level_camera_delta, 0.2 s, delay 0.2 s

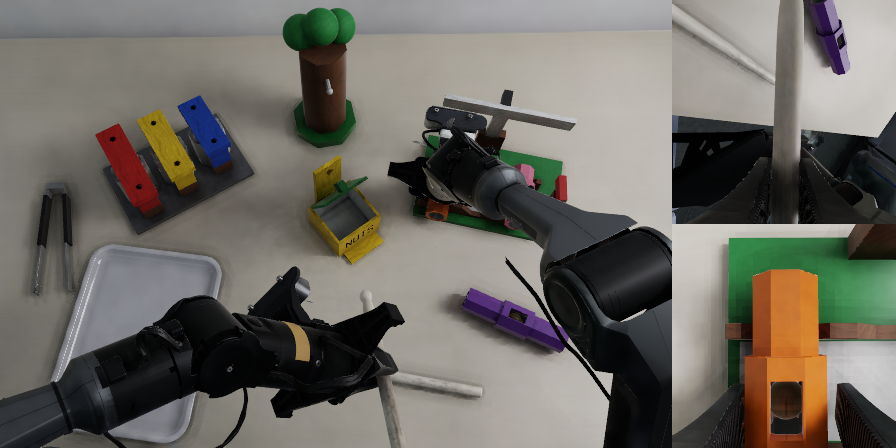R 162 824 439, 10 92 38, 97 -1 -24, 47. L 42 650 130, 64 76 7, 67 -60 44, 14. Camera 856, 0 91 41, 100 0 0

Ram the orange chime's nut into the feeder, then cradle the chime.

R499496506502500501499 L500500500500500500486
